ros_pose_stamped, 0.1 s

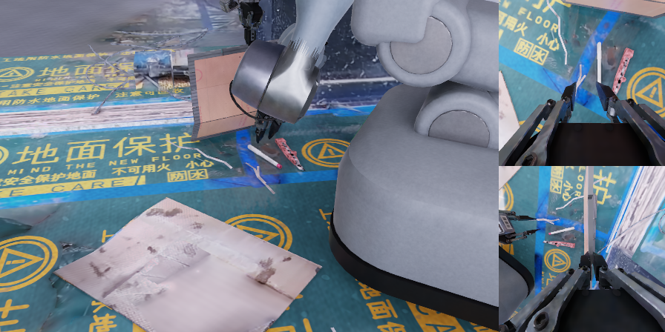R 422 -239 273, 1 0 -100, 79 -61 0, 7. L 298 -70 103, 36 -19 -91, -45 -89 1, 37. Camera -155 941 674, 38 -77 -51, -90 -44 0
right_pose: {position: {x: 0.4216, y: -0.2387, z: 0.2734}, orientation: {x: 0.897, y: 0.443, z: 0.004, w: 0.000}}
right_gripper: {position: 0.0066}
left_pose: {position: {x: 0.2984, y: -0.0699, z: 0.1035}, orientation: {x: 0.951, y: -0.227, z: 0.203, w: 0.053}}
left_gripper: {position: 0.0367}

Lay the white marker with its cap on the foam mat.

right_pose: {position: {x: 0.4236, y: -0.2339, z: 0.2776}, orientation: {x: 0.894, y: 0.448, z: 0.007, w: -0.002}}
right_gripper: {position: 0.0000}
left_pose: {position: {x: 0.2991, y: -0.0803, z: 0.0931}, orientation: {x: 0.950, y: -0.230, z: 0.203, w: 0.048}}
left_gripper: {position: 0.0356}
